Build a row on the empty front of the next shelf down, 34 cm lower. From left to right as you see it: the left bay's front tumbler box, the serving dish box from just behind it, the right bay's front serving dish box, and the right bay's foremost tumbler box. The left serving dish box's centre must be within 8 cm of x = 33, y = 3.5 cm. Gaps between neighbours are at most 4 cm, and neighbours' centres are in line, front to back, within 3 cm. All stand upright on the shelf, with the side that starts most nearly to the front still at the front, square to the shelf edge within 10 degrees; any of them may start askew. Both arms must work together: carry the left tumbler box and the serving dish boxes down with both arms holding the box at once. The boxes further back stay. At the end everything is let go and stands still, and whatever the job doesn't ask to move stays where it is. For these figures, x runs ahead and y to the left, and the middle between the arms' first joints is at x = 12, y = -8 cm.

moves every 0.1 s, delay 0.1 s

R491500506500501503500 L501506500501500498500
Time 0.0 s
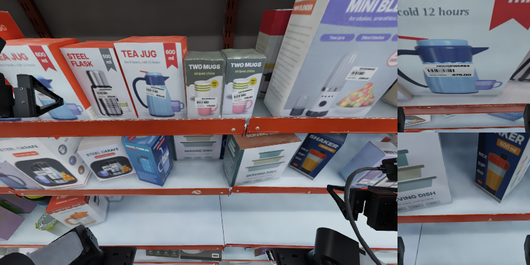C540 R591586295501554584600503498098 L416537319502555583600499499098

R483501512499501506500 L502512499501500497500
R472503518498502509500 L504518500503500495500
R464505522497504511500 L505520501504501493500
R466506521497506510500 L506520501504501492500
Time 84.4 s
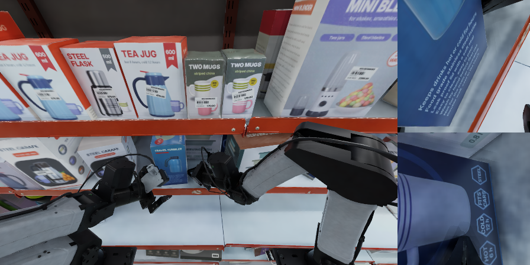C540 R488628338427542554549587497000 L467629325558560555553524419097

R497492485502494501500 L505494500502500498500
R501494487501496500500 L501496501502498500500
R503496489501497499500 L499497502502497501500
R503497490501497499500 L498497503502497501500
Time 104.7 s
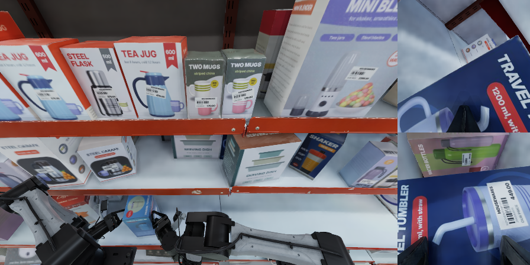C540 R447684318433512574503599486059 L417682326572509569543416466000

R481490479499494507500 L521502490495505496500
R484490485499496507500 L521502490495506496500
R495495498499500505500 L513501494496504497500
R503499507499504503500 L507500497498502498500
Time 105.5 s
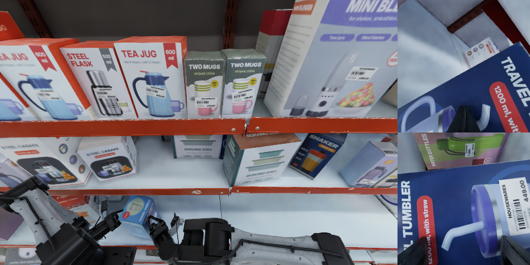C540 R445682313433510574501599487059 L417683327570509571544416467000

R514504507499504500500 L493498502
R515503507499504500500 L491497502499498500500
R513500506499503500500 L490498502
R511498506499503501500 L490498502499498501500
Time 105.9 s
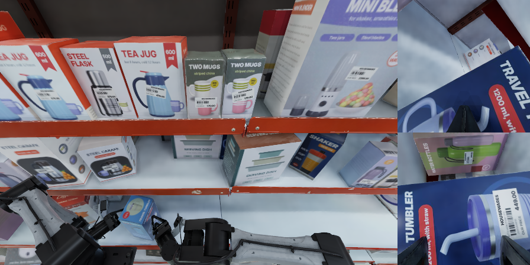C540 R449684313436511576502599488059 L416682327569509572544416467000

R509494506499503501500 L491499501
R505491506499503502500 L494499500
R501490506499502503500 L497499500
R497488506500502504500
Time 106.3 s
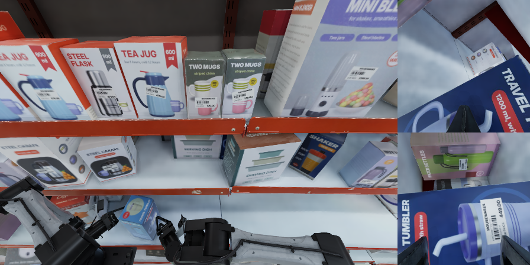C540 R453686313437513577505599487059 L413681328567509573546417468000

R496488506500502504500
R496489506499502504500
R495489505499501504500
R495489505499501504500
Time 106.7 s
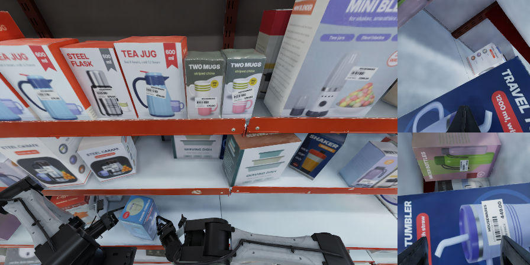C540 R453685314438512577504599487059 L413681328567509573546417468000

R495489505499501504500
R495489505499501504500
R495489505499501504500
R495489505499501504500
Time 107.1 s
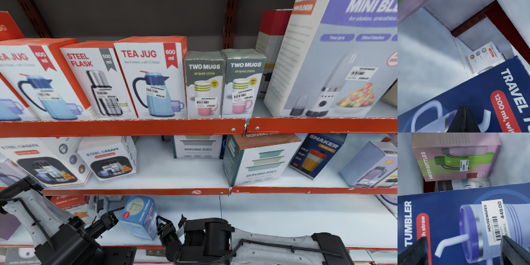C540 R453685314437512577504599487059 L413681328568510573545416469000

R496490505499501503500
R498494504
R500499503
R501502502
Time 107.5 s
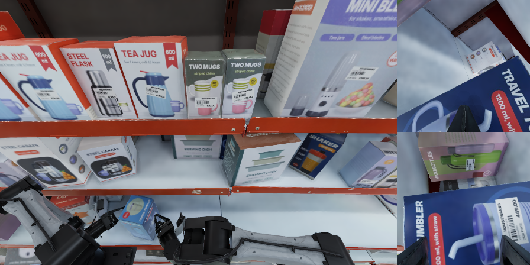C540 R452682314438510577501599487059 L413681328568510572545416469000

R502503502
R502503501
R502503501
R502503501
R502503501
R502503501
R501502501
R501502501
R501502501
R501502501
R492510506499498500500 L510504492500501500500
R483517510498496501500 L520507484499503500500
R476513508498494503500 L528508479498505499500
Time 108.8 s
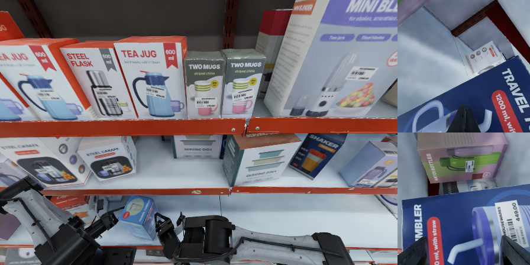C540 R450681316438510578500599487059 L413681328568510572546417468000

R481517501498492502500 L534508475496507497500
R489515492499492500500 L528506480496507495500
R489507487500492500500 L521504486496506495500
R489506490500490499500 L521503483495506496500
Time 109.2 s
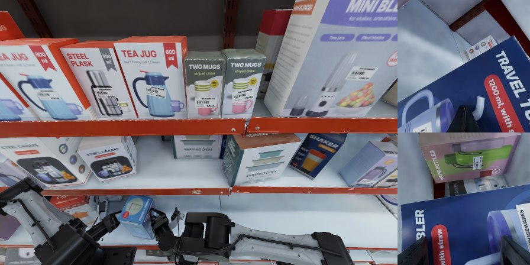C540 R445680320437508578495599486059 L416682325570511570545417468000

R490505496500490497500 L520504480495506496500
R490506497500489497500 L521503478495506496500
R490505497500489496500 L522503477495507496500
R490504497500490496500 L523503478496507496500
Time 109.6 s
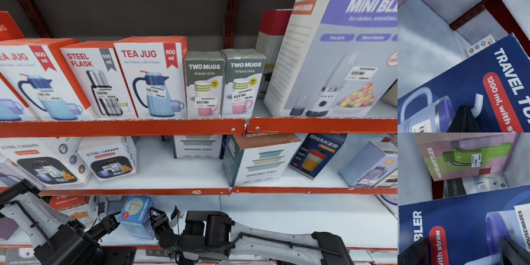C540 R444681321435509575496599486059 L415682324570512570546417468000

R491503496501491496500 L523502479496507496500
R498502500501495497500 L516502485497504497500
R504504503502499497500 L511502490498502498500
R508505505502501496500 L507502493499501498500
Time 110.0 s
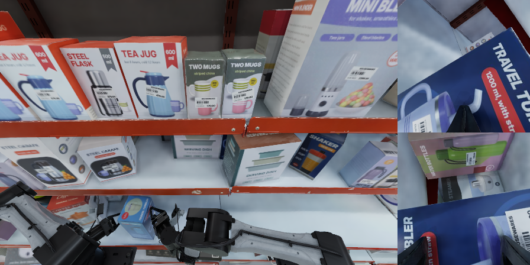C540 R445683322433511573500599484059 L415682322571513570546417468000

R508505505502502497500 L505501495499500498500
R509502503502501497500 L502501494
R510499501502501498500 L501500494
R510498501502501498500 L499500494499500500500
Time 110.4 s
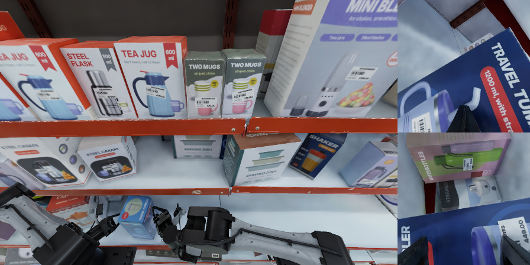C540 R447684323434513574502599484059 L415682322571512570545416469000

R508494501 L498501495
R506491502 L496500496
R506491502 L495499497
R504493501 L494499498500500502500
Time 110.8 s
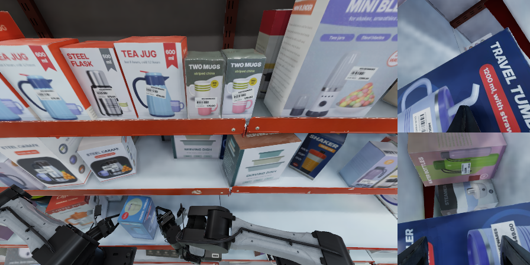C540 R451684323434513574502599484059 L413681321570513570544415471000

R502495501 L497500498
R499495500 L499500498
R498495500 L502501498
R498495500 L502501497
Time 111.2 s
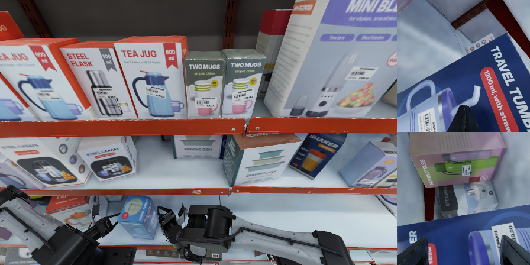C540 R452684323435514574502599484059 L412681321570513570546416470000

R498495500 L502501497
R498495500 L502501498
R498494500 L502501498
R499495500 L502501498
R499497500 L502501498
L502501498
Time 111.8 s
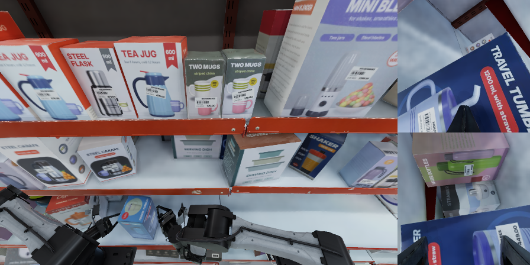C540 R452683323434513574502599485059 L412681321570513570546416470000

L502501498
L502501498
L502501498
L503500498
L503500499
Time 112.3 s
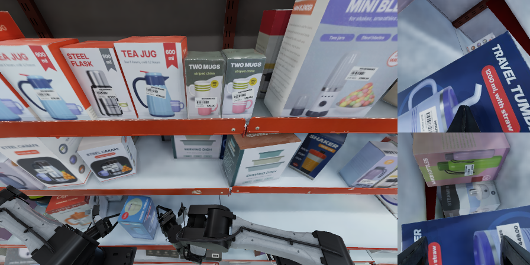C540 R452683323434513574503599486059 L412681320570514570546416470000

L503500499
R503495496502499496500 L502494497501500501500
R506491492503498493500 L501489496502501504500
R512485487505496487500 L499481494504501509500
R516480483506494484500 L497477493506502512500
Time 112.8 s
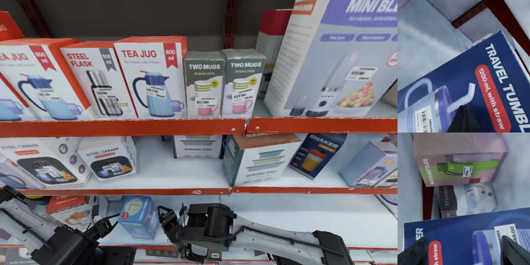C540 R454682323435515574509599487059 L412679320570515570548418470000

R519477479508492481500 L498473492506503513500
R520477476508491479500 L501473492507503514500
R520479476508490479500 L504473493506504514500
R520481477508489479500 L506474494506504513500
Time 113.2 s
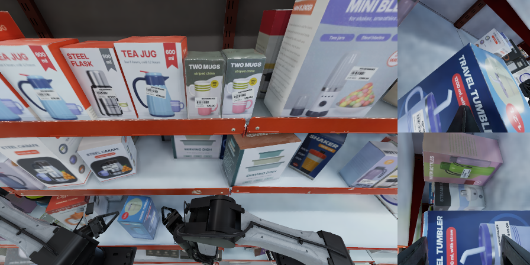C540 R463673318435523573529596495059 L410670318568520570559427464000

R520483479508489480500 L509476495506505512500
R521485480507489480500 L510477496506506512500
R522485483507488480500 L512478497506506511500
R522484485507488480500 L513479498506506511500
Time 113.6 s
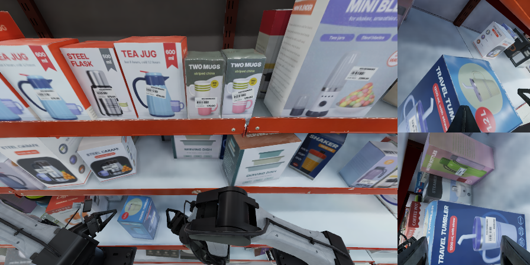C540 R471666314436532570548588505059 L412662316568526569566438458000

R522483486507487481500 L515480500505506510500
R523483488507487481500 L517479502505506509500
R524484490507486482500 L518479503504507508500
R524484491507485482500 L519480503504507507500
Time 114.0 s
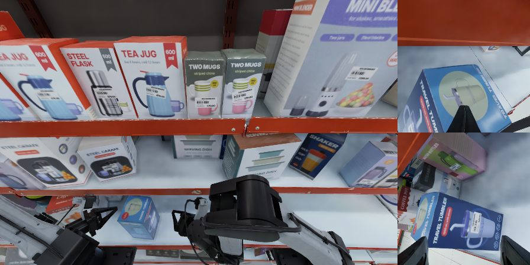C540 R479658310435540565563576517059 L416655316569531566570449450000

R525485495507485482500 L520481504505508506500
R525485495507484482500 L521481504505508506500
R524485496507483483495 L522481505505508506500
R525485496508482484495 L522480506505507505500
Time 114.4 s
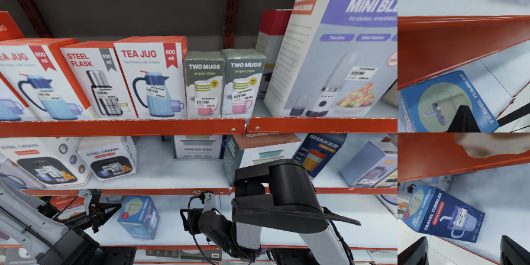C540 R489650310436547561573561530059 L423649316572536559569460440000

R526486497508481485491 L523480506505507504500
R525488496507481485493 L523481505505506502500
R519493495506483488500 L519484504504504500500
R514494494505484490494 L516486504503503499500
